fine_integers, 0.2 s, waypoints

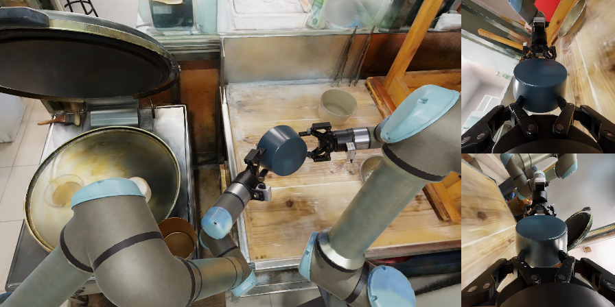R 494 -410 137, 26 94 -24, 43 11 89, 80. L 463 -270 135, 67 -70 -25, -44 -11 -89, 81. Camera 6 1 940, 52 -17 -83, -25 -97 5
49384,-41024,13661,-7898,-22764,-18858,7964,46252,-27020,13470,-12738,19380,-17769,8052

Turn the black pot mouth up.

49273,-40920,14400,-6946,-23018,-19961,7960,46040,-27335,14312,-11407,19017,-17835,7960
